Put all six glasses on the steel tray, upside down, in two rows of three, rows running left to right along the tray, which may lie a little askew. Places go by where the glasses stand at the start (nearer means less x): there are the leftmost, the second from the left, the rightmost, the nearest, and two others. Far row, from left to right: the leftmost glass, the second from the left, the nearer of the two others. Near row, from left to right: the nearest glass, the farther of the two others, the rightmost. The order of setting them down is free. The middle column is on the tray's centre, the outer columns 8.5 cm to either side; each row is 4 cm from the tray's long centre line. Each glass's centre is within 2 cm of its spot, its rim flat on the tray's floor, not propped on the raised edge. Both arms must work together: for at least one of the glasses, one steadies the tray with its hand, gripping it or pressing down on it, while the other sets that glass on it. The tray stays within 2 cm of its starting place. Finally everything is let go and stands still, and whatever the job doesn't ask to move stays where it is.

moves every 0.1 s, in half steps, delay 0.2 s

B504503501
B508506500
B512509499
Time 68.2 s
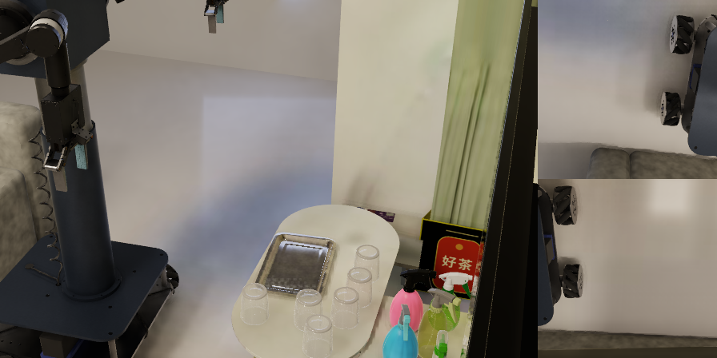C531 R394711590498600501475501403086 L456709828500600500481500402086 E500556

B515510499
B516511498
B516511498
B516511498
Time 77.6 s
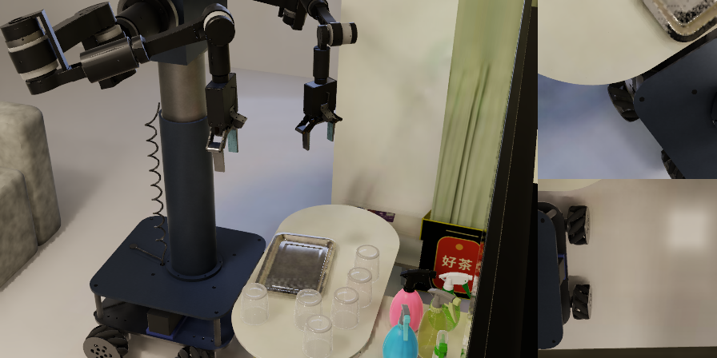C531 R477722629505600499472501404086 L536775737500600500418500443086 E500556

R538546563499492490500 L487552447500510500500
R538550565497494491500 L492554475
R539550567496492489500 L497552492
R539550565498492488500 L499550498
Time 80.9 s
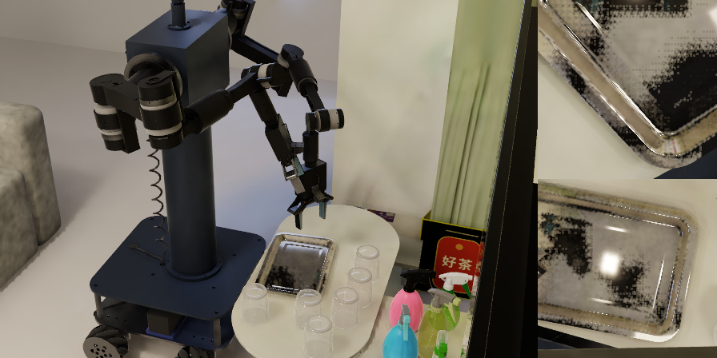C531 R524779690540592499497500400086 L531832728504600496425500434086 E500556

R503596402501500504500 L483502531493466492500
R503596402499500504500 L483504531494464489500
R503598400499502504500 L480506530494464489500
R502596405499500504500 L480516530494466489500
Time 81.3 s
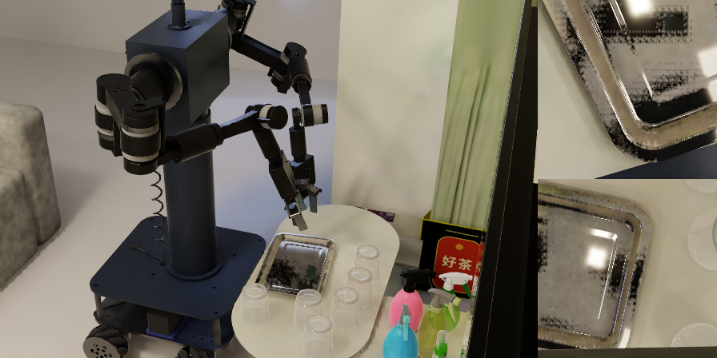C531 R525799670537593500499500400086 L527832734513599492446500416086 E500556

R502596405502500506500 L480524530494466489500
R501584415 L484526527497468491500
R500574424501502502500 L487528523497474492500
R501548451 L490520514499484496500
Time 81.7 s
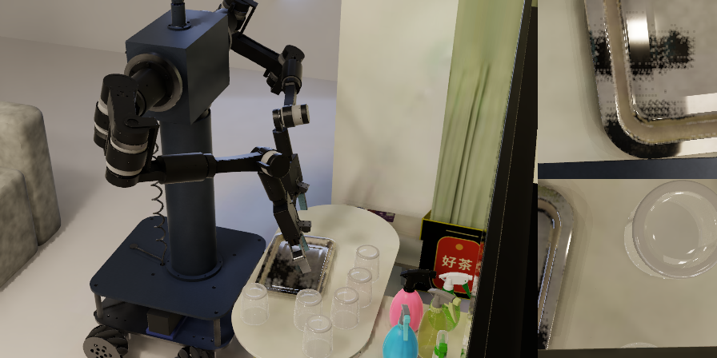C531 R526818649535594500499500400086 L524836740523597493471500404086 E500556

R499522479 L492510507499492498500
R500508494 L497502503
hold
hold
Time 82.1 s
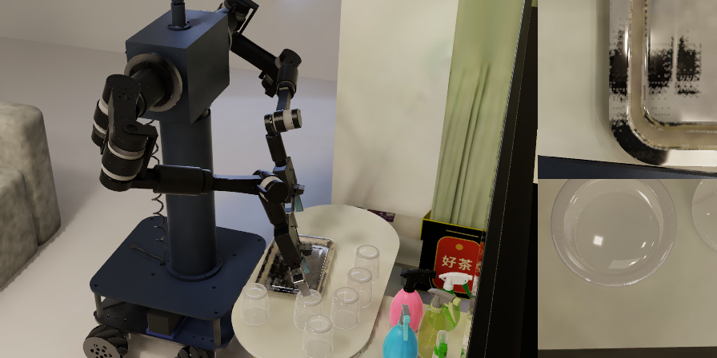C531 R526824643534594500499500400086 L522839742526597494478500402086 E500556

hold
R503520501 L501516502500500500460
R507538502 L504530505500500500460
R505556503499498503500 L506544504500500500465
R506568504 L506552504500500500485
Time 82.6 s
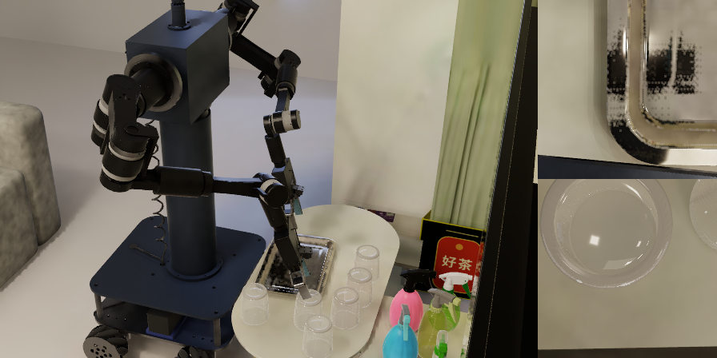C531 R527828642534594500499500400086 L522841742526596494478500402056 E500556

R503560503 L501544504
R499550504 L498536501
R501530502 L498522501500500500470
R498514501 L500510500500500500469
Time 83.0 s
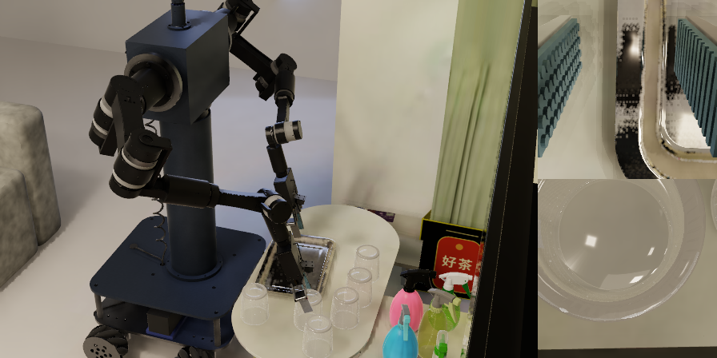C531 R527841642533594500500500400086 L523851744526596494479500402039 E500556

R500504500500500500480 L500504500500500500480
R500500500500500500480
R500500500500500500484
hold
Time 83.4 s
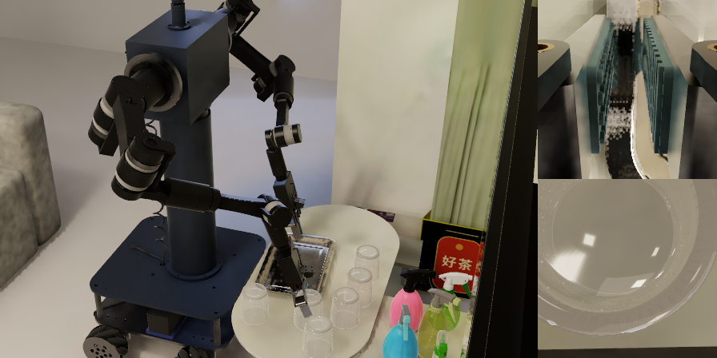C531 R527842642533594500500500400070 L523852743526596494479500402012 E500556

hold
hold
R500490500500500500506 L500502500500502500495
R500480500 L500502500500502500506
R501438508
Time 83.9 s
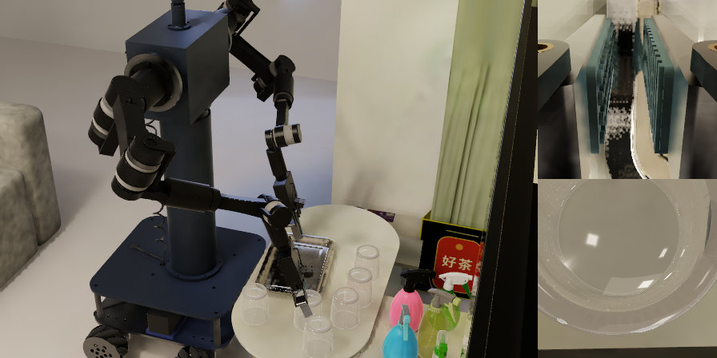C531 R527842643533594500500500400070 L523852743526596494479500402012 E500556

R501402516
R502388552
R500392582
R498430608
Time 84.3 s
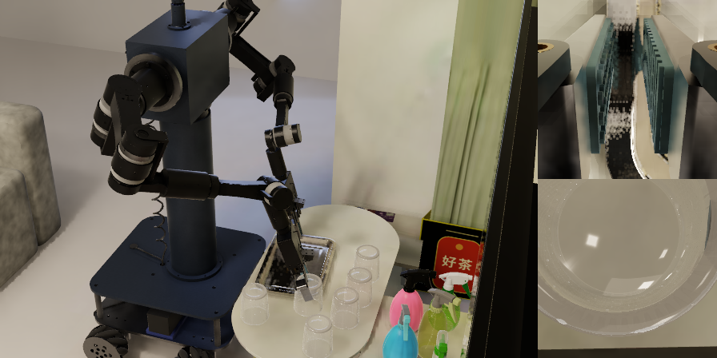C531 R527825647533594499498500400070 L523852743526596494478500402012 E500556

R497470625
R498494621
R498506602
R499506566
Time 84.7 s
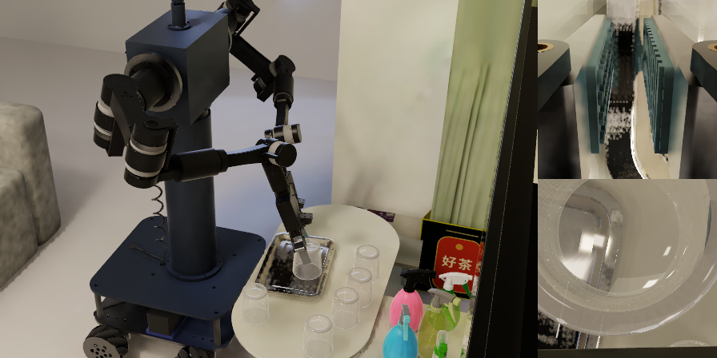C531 R527815673533594500499500400070 L523852743526596494478500402012 E500556

R498504532
R498502513
hold
hold
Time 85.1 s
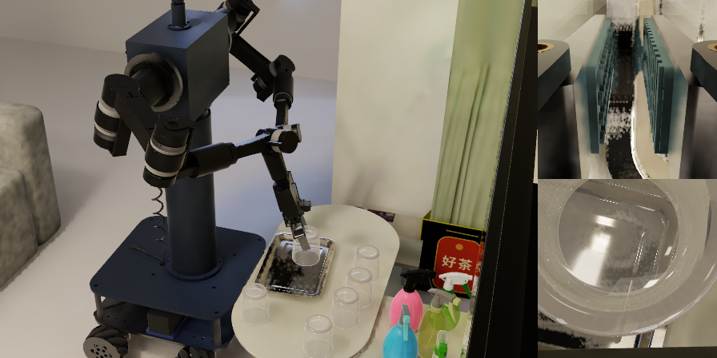C531 R527816682533594500500500400070 L523852743526596494478499402012 E500556

hold
R500514500
R499528503
R497548505
R494564508
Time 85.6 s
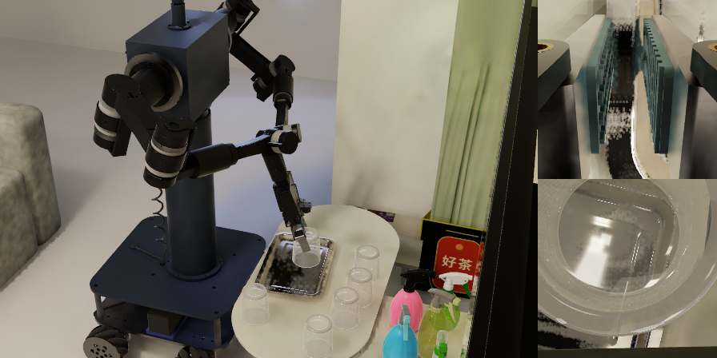C531 R527818682533594500500500400070 L523852743526596494478499402012 E500556

R492570507
R496570506
R497562503
R498554501
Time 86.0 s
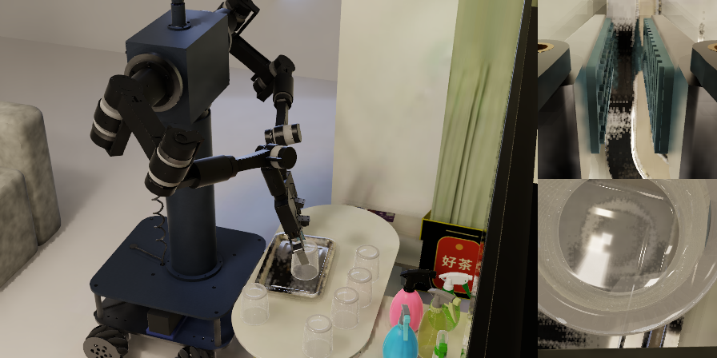C531 R526832683533594499500499400070 L523852743526596494478499402012 E500556

R498540501
R498528501
R498514501
R498506501
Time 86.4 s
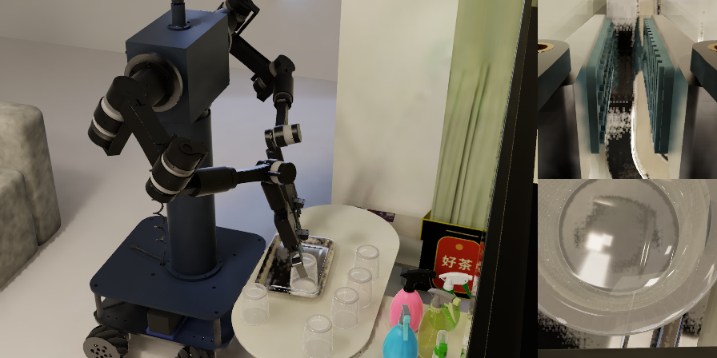C531 R526841682533594499499499400070 L523852743526596494478499402012 E500556

R500504500501500497514
R501502502501500497514
R500502500500500500512
R500500500500500500505
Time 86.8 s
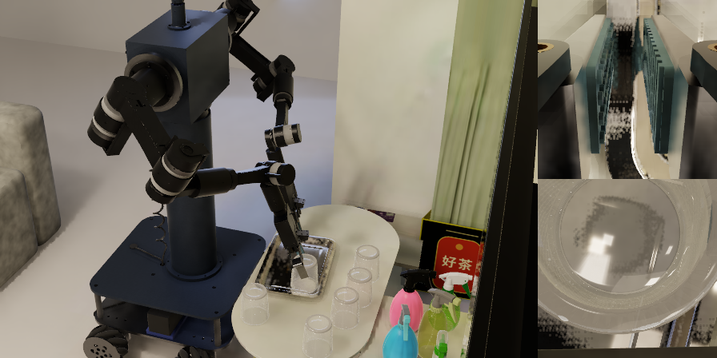C531 R526841685534594501501501400079 L523852743526596494478499402012 E500556

hold
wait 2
R500492500
R500482500
R501448497
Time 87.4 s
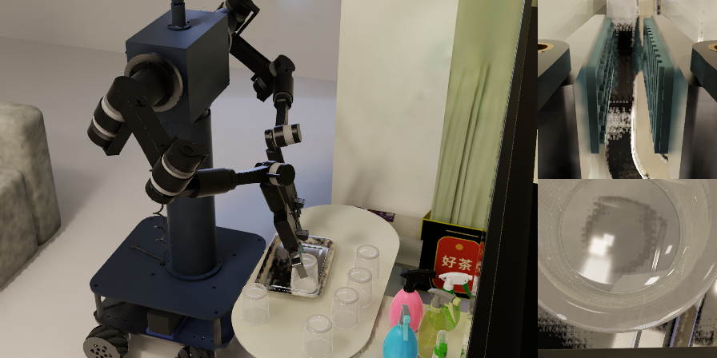C531 R526841684534594501501501400082 L523852743526596494478499402012 E500556

R501420497
R506424475501500502500
R508434455
R509462419499502503500
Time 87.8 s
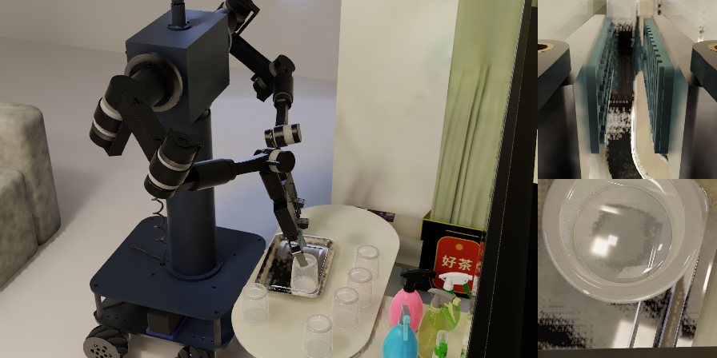C531 R526828684533594502501502400082 L523852743526596494478499402012 E500556

R511490393499502504500
R512498384499504504500
R513500378499504504500
R511502381500502506500
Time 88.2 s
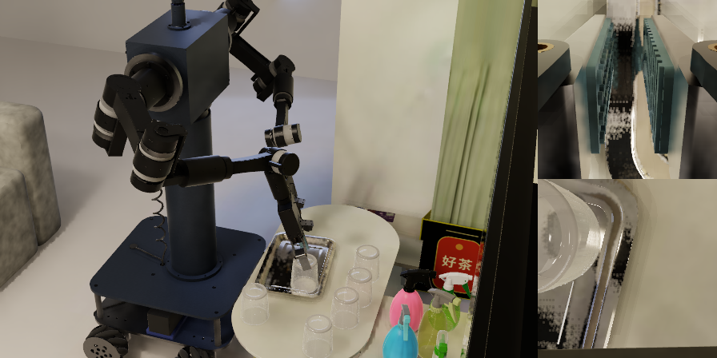C531 R528823663531595500501500400082 L523852743526596494478499402012 E500556

R511502381
R511504381501502504500
R509506381500502506500
R509508394500502506500
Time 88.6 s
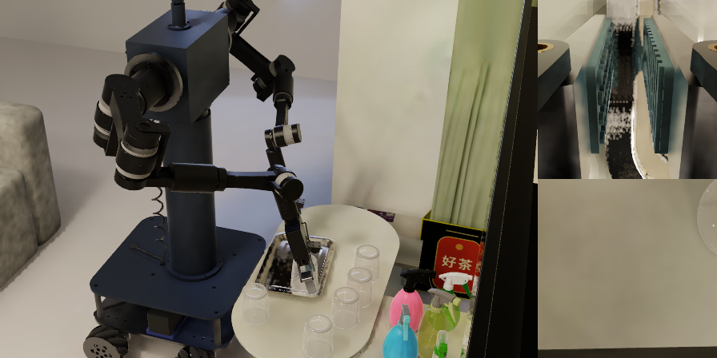C531 R530824637527596501501500400082 L523852743526596494478499402012 E500556

R510508408
R505506446
R500504475
R501502491
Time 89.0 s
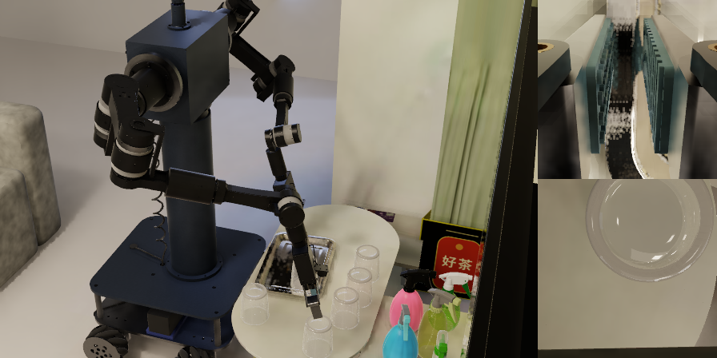C531 R532825617524597500500500400082 L523852743526596494478499402012 E500556

hold
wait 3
R503520501
R504538501
R503556503
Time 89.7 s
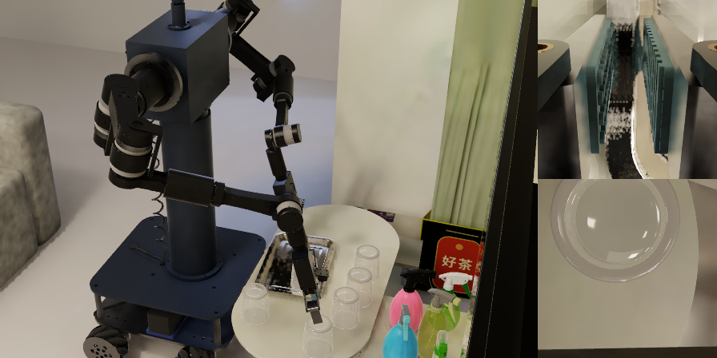C531 R532826616525597500499500400082 L523852743526596494478499402012 E500556

R503566503
R499560504
R499548503
R498530501
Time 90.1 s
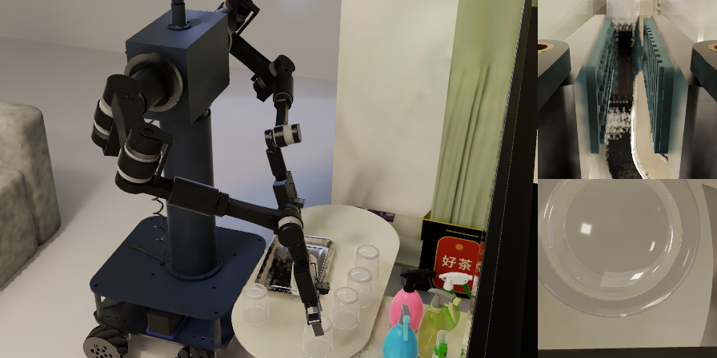C531 R533838617525597500499500400082 L523852743526596494478499402012 E500556

R498514501
R501504502499500503495
R500500500499500503495
R500500500500500500495
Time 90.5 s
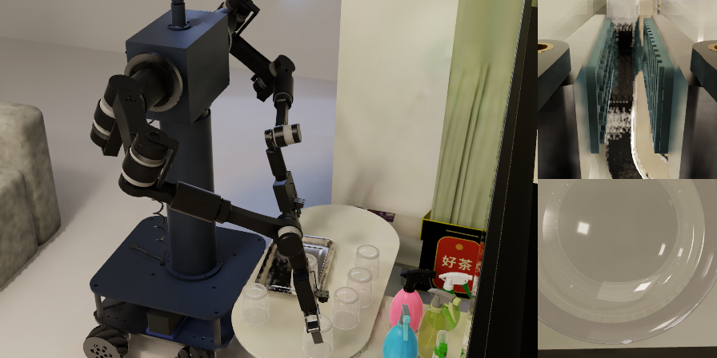C531 R533842617524597500500500400082 L523852743526596494478499402012 E500556

R500500500500500500492
R501500502500500500492
R500500500500500500492
R500500500500500500492
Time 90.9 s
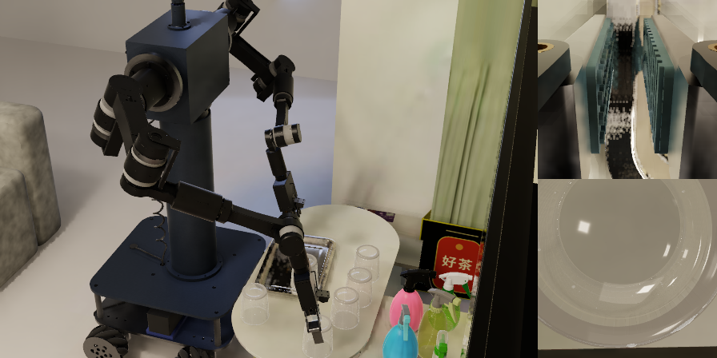C531 R533842617524597500500500400070 L523852743526596494478499402012 E500556

R500502500500500500495
R500500500500500500495
R500490500500500500506
R500480500
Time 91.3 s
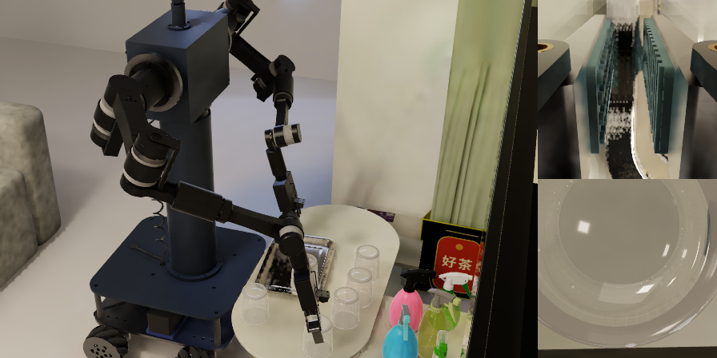C531 R533842617524597500500500400070 L523852743526596494478499402012 E500556

R497438505
R496402512
R487390542
R474390569
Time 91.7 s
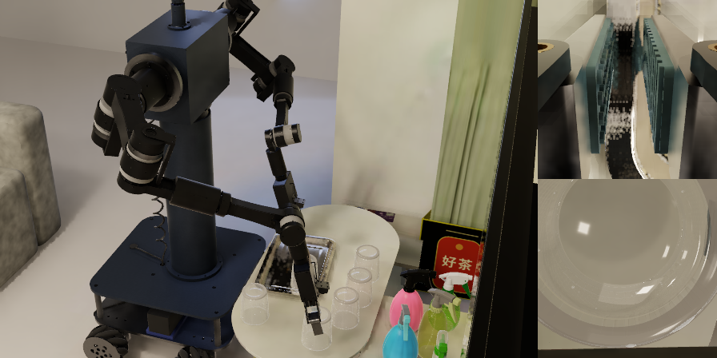C531 R532830619523597500500500400070 L523852743526596494478499402012 E500556

R464428588
R460464608
R458486609
R457496613
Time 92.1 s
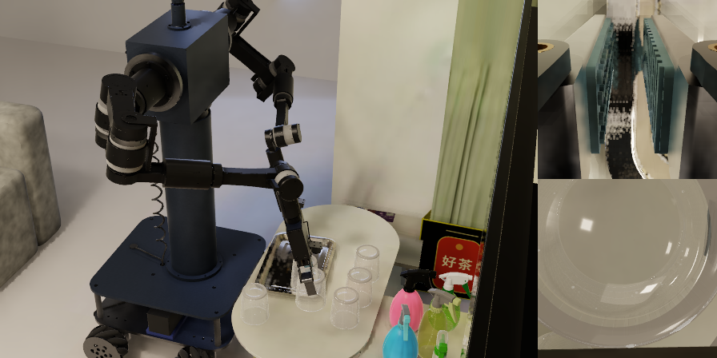C531 R525814639524597500499501400070 L523852743526596494478499402012 E500556

R457500613
R457502618
R457506613
R457510613
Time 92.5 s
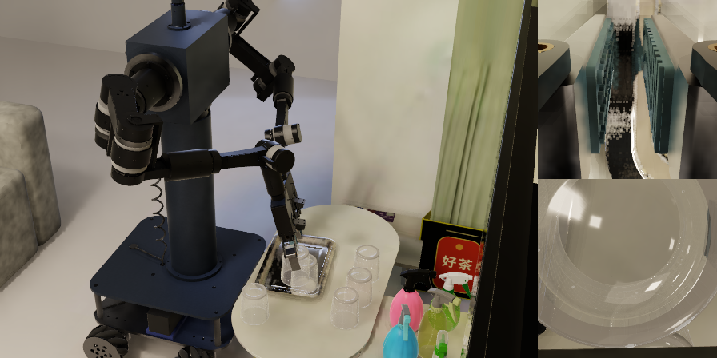C531 R516813662524597500498500400070 L523852743526596494478500402012 E500556

R462510601
R466510589
R480506555
R490504528
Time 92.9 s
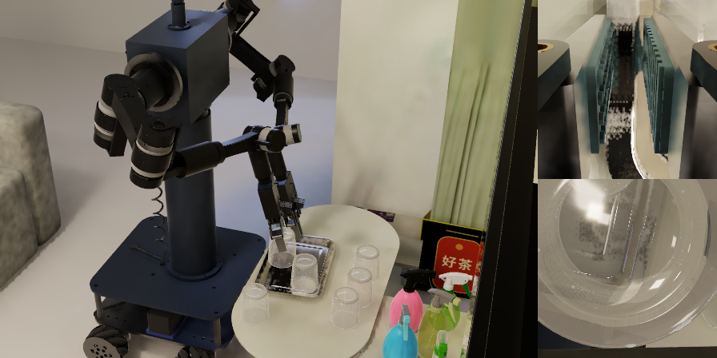C531 R508815683524597500499500400070 L523852743526596494478500402012 E500556

R497502509
hold
hold
hold
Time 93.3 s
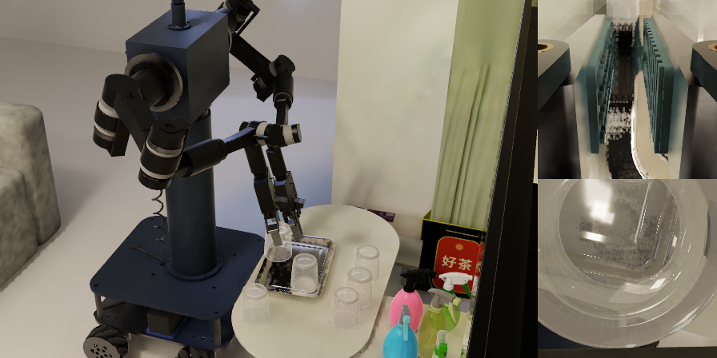C531 R507816687523597500500500400070 L523852743526596494478499402012 E500556

R498514501
R499528503
R499548503
R497562505
R495570504
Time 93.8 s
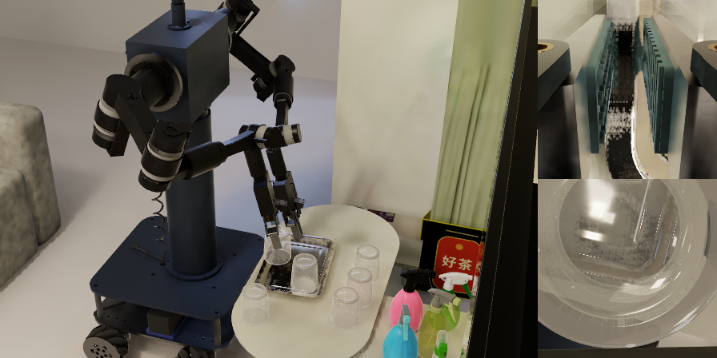C531 R507821687524597499500499400070 L523852743526596494478499402012 E500556

R495570504
R496562501
R499552503
R498538501
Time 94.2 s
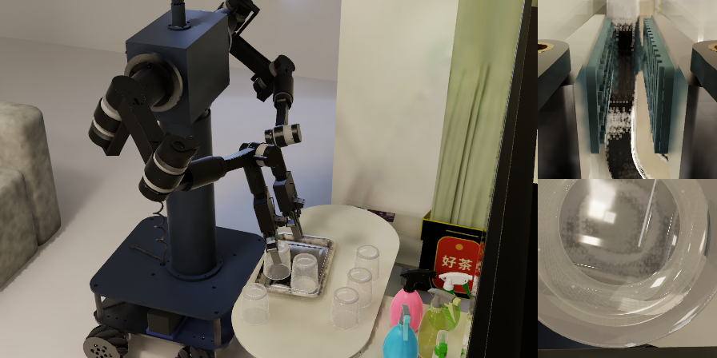C531 R506835688523597499499500400070 L523852743526596494478499402012 E500556

R499528503
R500516500
R498506501
R500502500502500499515
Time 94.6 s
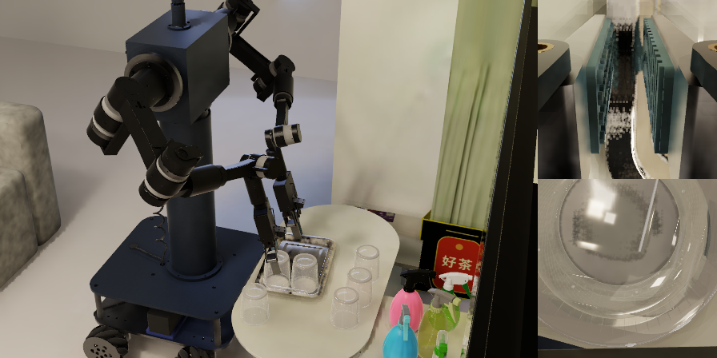C531 R506842687523597499499499400070 L523852743526596494478499402012 E500556

R500502500502500499515
R500502500500500500513
R500502500500500500505
hold
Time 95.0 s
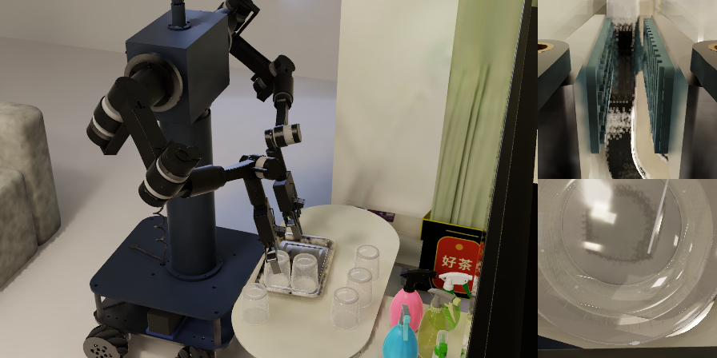C531 R506841688524597500500500400082 L523852743526596494478499402012 E500556

hold
R500490500 L500500500500500500529
R500480500 L500500500500500500529
R502448499 L500500500500500500522
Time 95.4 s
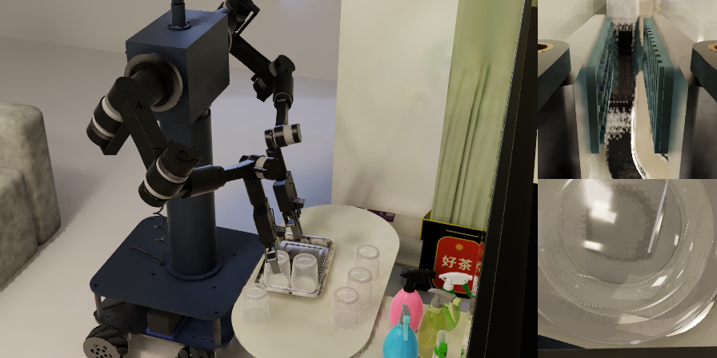C531 R506841689524597501500501400083 L523852743526596494478500402018 E500556

R501420497 L500500500500500500505
R503422484499486496500 L499492498
R505436469498474494500 L499482498
R500466448502456493500 L500442500
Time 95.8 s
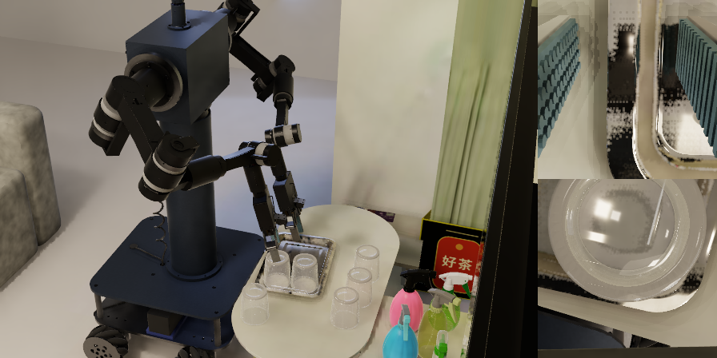C531 R506827688524597502505500400083 L523852743526596494478500402040 E500556

R495490428503442491500 L501406502
R482498420505440490500 L501396516501498502500
R471502413506438492500 L503394535501494504500
R465506419506444494500 L502432558501490508500
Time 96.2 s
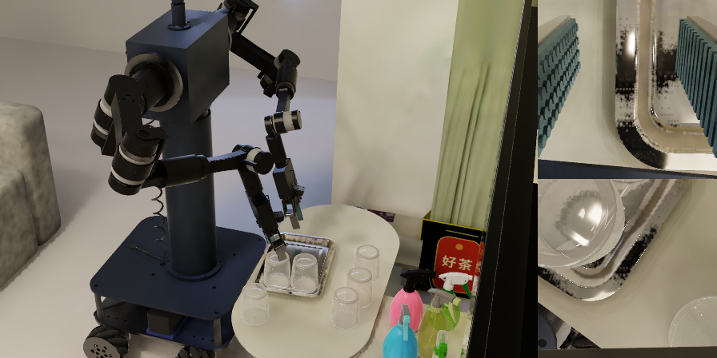C531 R505822675527595514547499412083 L523835745525597495479500402040 E500556

R473504444505466496500 L502476544500494506500
R471506444506468498500 L502486550501492504500
R477504461505470496500 L499490536501494504500
R470504455506474498500 L500498551502492506500
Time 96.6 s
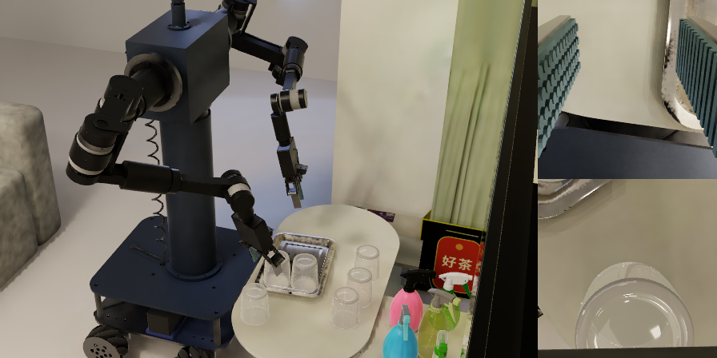C531 R497823662523593528577500436083 L522825755520598496484499401040 E500556

R456508443505456496500 L501500578501488508500
R466506456506474498500 L499500580501488510500
R484504478504490501500 L504502575501488510500
R493502492 L501500546500492506500
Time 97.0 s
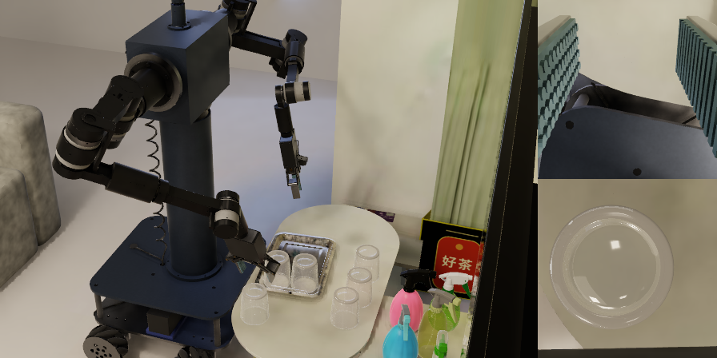C531 R491824650519592535589499454083 L522825769515599499492500400040 E500556

L501500523
L500500506
hold
hold
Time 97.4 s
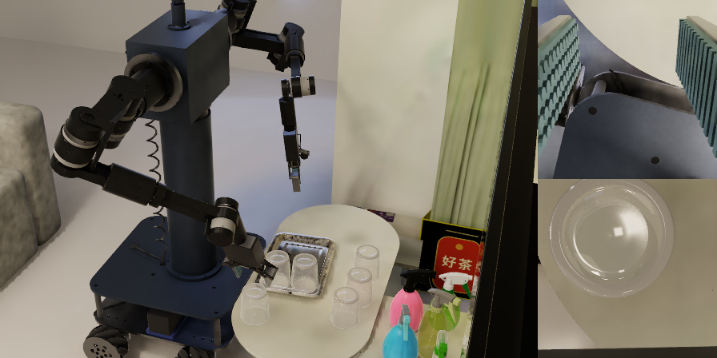C531 R490824649518591536590500457083 L523825775512599499495500400040 E500556

hold
R499520503
R497538505
R498556507
R498570507
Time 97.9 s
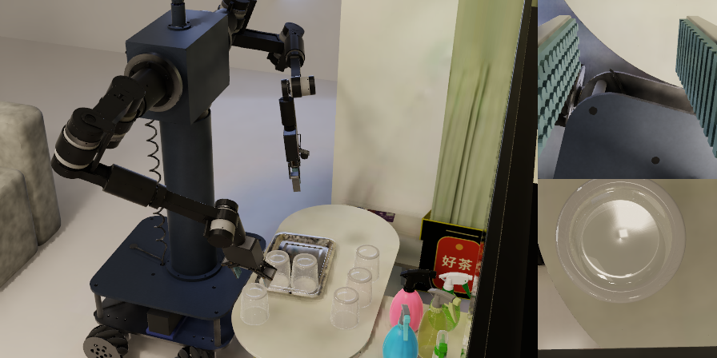C531 R489828650517591537590501457083 L522825775512599499495500400040 E500556

R496560506
R497548503
R501530502
R501514502
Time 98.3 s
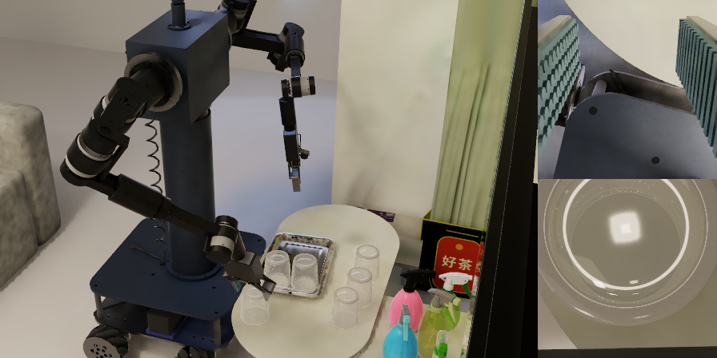C531 R489840651517591537590501457083 L522825775512599499495500400040 E500556

R500504500498498501495
R500500500498500501495
R500500500499500498495
R499500498500500500492
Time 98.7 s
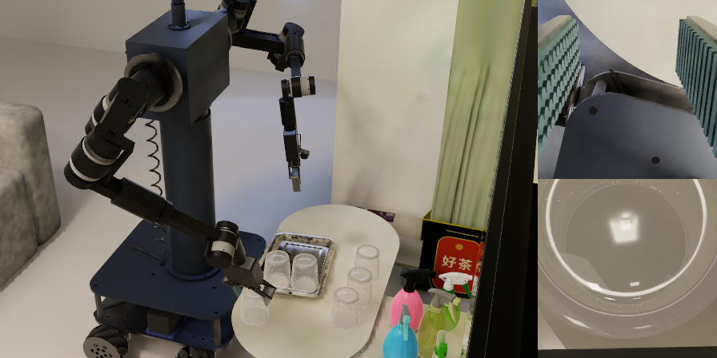C531 R489842651517592536590501457079 L522825775512599499495500400040 E500556

R500500500500500500492
R501500502499500498492
R499500498500500500492
R500500500500500500495
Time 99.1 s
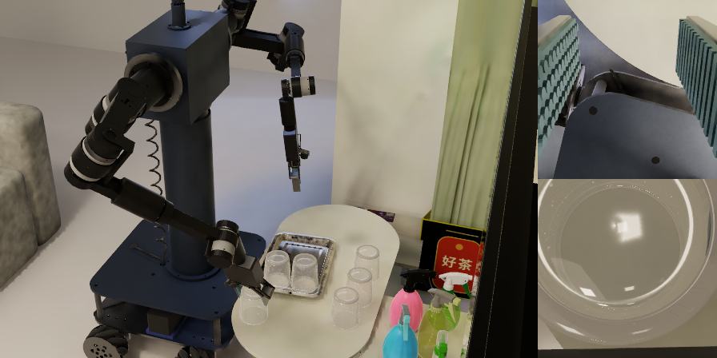C531 R489842652517592536591500458070 L522825775512599499495500400040 E500556

R500500500500500500495
R500500500500500500506
hold
R500490500
R499480498
R500440500
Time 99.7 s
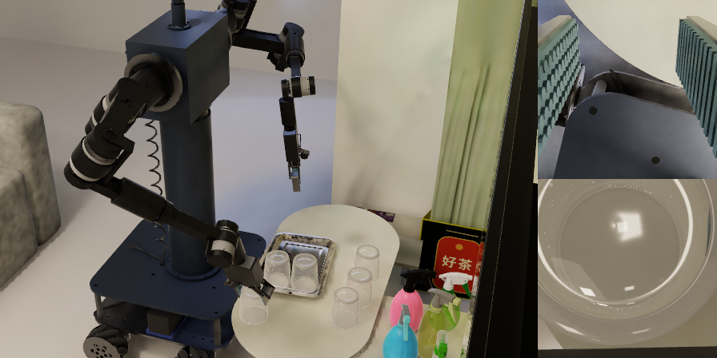C531 R489841652517592536590500457070 L522825775512599499495500400040 E500556

R501402502
R511390522
R520390540
R528426573
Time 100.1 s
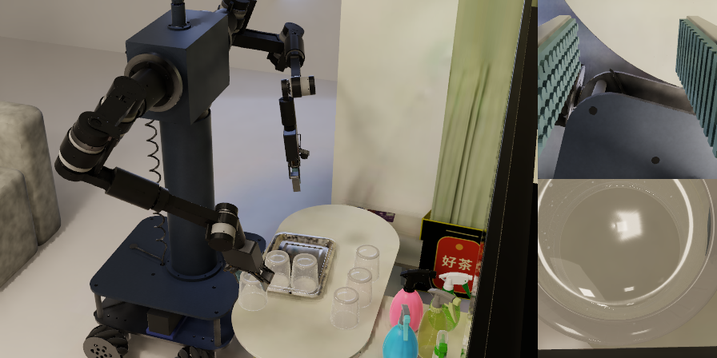C531 R489824653517592536590501456070 L522825775512599499495500400040 E500556

R535464600
R537486612
R539496622
R538500620
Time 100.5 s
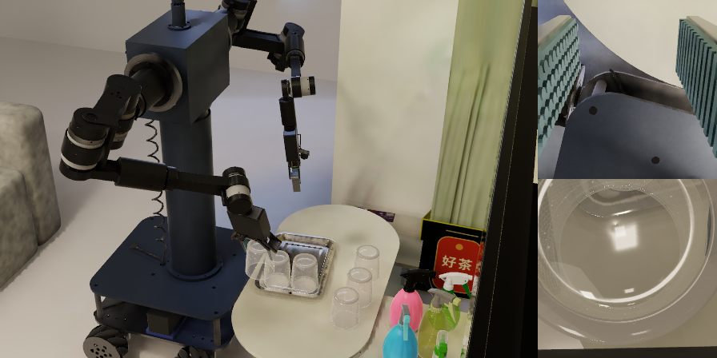C531 R496814672517592536589501455070 L523825775512599499495500400040 E500556

R539498622
R539500622
R537500625
R537504625
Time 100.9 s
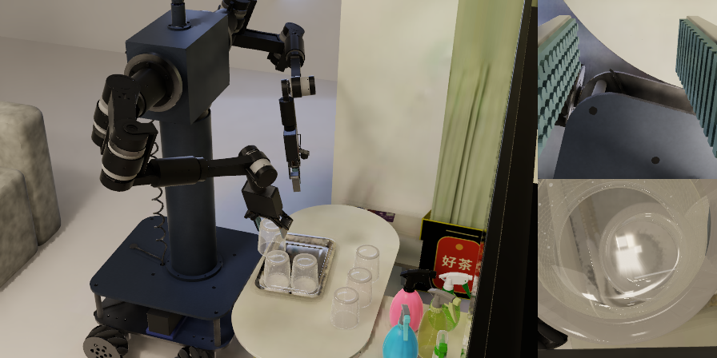C531 R504814698517592536590501456070 L523825775512599499495500400040 E500556

R538506620
R532508609
R529508594
R516504562
